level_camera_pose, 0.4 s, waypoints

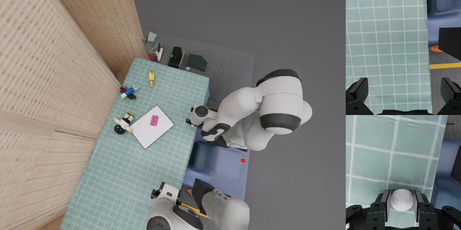R 158 1053 222, 0 100 -1, 98 0 -18, 27. L -30 780 -206, 3 100 0, 92 -3 -38, 85. Camera 1076, 0 96 27, 100 0 0
R540763305500600499598500482027 L493695199503600500592497462085

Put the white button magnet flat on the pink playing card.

R529758306500600499598500481000
